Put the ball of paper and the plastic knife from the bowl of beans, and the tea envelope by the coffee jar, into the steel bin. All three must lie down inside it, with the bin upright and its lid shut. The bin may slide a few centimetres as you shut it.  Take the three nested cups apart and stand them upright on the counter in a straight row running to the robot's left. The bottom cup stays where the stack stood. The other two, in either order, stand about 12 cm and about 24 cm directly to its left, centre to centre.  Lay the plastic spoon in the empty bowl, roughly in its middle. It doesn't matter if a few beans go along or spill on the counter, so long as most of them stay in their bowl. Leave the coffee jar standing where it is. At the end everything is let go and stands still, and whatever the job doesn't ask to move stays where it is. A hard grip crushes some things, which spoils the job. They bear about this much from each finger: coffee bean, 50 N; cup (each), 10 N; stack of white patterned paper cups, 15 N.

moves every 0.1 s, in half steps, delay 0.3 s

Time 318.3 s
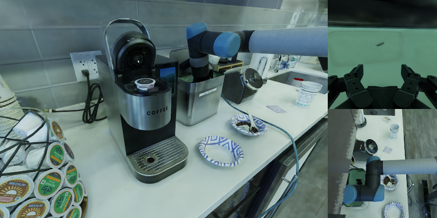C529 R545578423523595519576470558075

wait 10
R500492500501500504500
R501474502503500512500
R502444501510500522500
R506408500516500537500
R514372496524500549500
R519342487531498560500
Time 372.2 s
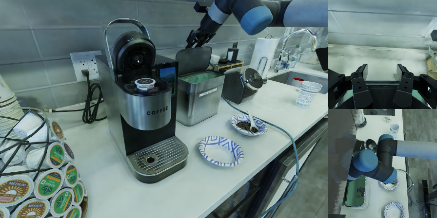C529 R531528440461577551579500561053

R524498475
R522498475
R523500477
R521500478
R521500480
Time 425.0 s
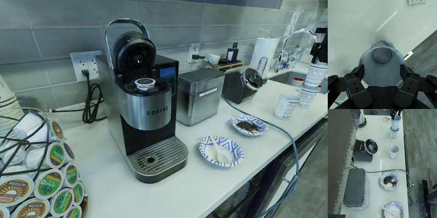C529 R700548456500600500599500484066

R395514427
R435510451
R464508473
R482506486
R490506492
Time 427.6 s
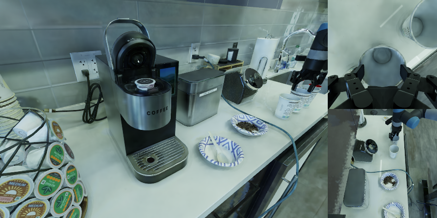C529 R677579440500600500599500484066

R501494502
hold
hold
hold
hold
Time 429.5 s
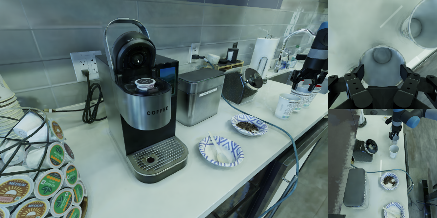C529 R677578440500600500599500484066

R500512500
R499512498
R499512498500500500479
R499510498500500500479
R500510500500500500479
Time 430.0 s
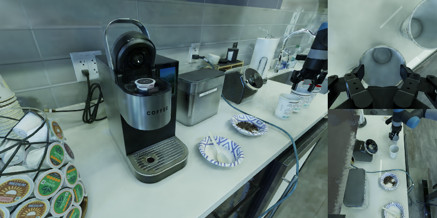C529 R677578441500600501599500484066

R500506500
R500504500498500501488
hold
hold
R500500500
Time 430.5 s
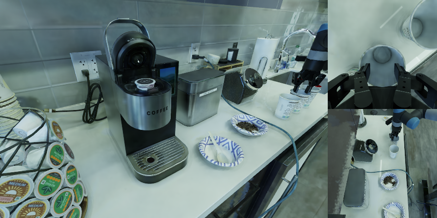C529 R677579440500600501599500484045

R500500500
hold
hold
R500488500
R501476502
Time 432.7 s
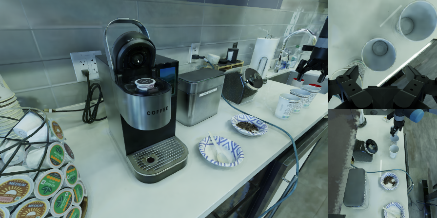C529 R679565438500600500599500484085

R509454487
R506464490
R505474495
R501480498
R501484498
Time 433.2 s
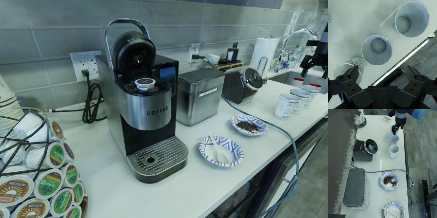C529 R680560436500600500599500484085

R500488500
R500492500
R500496500
hold
hold
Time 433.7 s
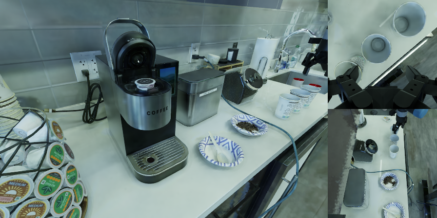C529 R681557435500600500599500484085

hold
hold
hold
hold
hold
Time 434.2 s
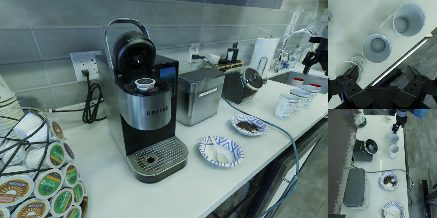C529 R681556435500600501599500484085

hold
hold
hold
hold
hold
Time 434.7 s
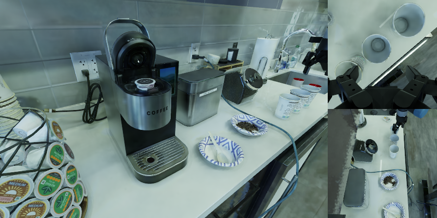C529 R681556435500600501599500484085

hold
hold
hold
hold
hold
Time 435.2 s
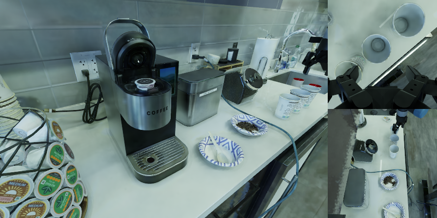C529 R681557435500600501599500484085

done
